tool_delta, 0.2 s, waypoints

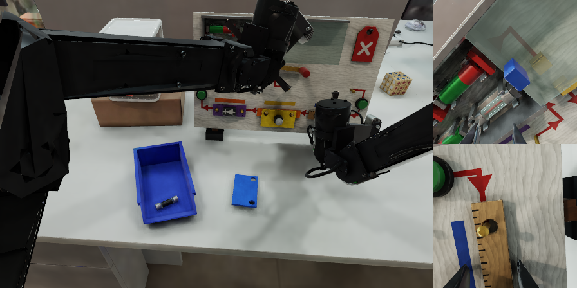R 279 392 538, 33 24 91, -2 97 -25, 37. L 85 236 550, 9 27 96, 70 66 -25, 26. Camera 483, 1 67 74, 100 -1 0

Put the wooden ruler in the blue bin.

R500501500500500499474 L502494496501501435500
